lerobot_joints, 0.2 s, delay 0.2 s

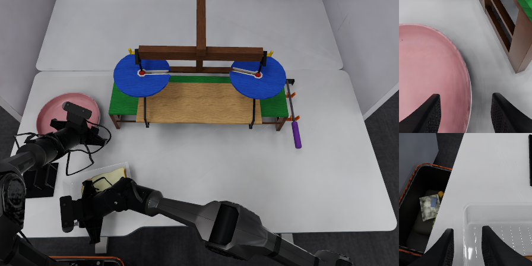R joints 70 152 -130 34 38 -58, 154 327 49, -12 69 -71, 96 25 8, 25. L joints 11 107 -49 71 -11 -42, 430 333 71, 66 -7 -75, -33 -92 -20, 42. Camera 13 6 849, 45 -2 -89, -1 -100 2
{"right_j1.pos": 70.3, "right_j2.pos": 152.2, "right_j3.pos": -129.6, "right_j4.pos": 34.0, "right_j5.pos": 37.8, "right_j6.pos": -58.1, "right_grip.pos": 25, "left_j1.pos": 11.2, "left_j2.pos": 106.9, "left_j3.pos": -48.9, "left_j4.pos": 71.2, "left_j5.pos": -11.2, "left_j6.pos": -42.2, "left_grip.pos": 42}

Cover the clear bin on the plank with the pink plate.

{"right_j1.pos": 70.5, "right_j2.pos": 152.7, "right_j3.pos": -129.2, "right_j4.pos": 34.5, "right_j5.pos": 36.4, "right_j6.pos": -59.0, "right_grip.pos": 0, "left_j1.pos": 11.2, "left_j2.pos": 106.9, "left_j3.pos": -48.9, "left_j4.pos": 71.2, "left_j5.pos": -11.2, "left_j6.pos": -42.2, "left_grip.pos": 42}
